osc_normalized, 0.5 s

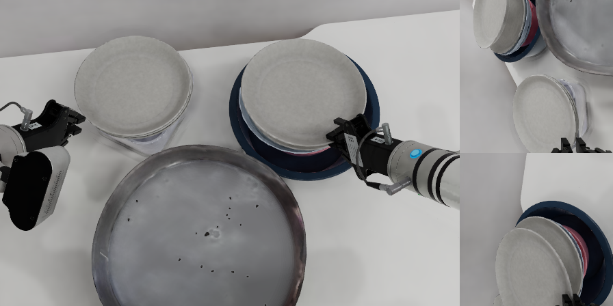R 426 -134 182, 56 38 -74, -73 -20 -65, 4. L 500 228 186, 49 -41 -77, -60 48 -64, 12. Camera 167 54 939, 32 -5 -95, -14 -99 0

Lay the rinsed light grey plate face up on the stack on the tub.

[-0.074, 0.076, 0.128, 0.006, 0.005, 0.001, 1.00, -0.001, -0.003, 0.000, 0.000, 0.000, 0.000, 0.64]
